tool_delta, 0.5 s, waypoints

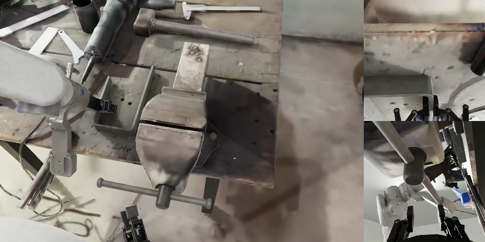R -96 543 138, -28 -20 94, -38 92 8, 34. L -201 607 406, 6 89 44, -99 0 14, 5. Camera 626, -1 85 52, 100 2 0

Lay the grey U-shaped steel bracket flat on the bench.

R500500500500500500501 L499501499500500500517
